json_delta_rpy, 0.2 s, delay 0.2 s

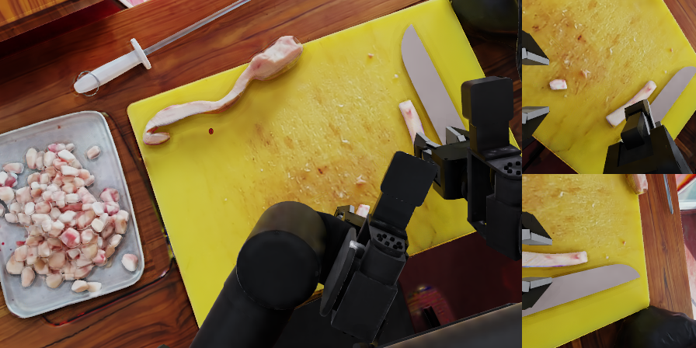R 294 -241 88, 58 -4 -82, -6 -100 1, 36. L 207 -112 94, 33 -26 -91, -62 -79 1, 46. Camera 163 45 836, 19 -5 -98, -25 -97 0

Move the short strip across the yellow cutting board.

{"right": {"position": {"x": 7.1, "y": -1.5, "z": -16.6}, "rotation": {"roll": 0.0, "pitch": -0.3, "yaw": -0.2}, "grip": 0.25}}
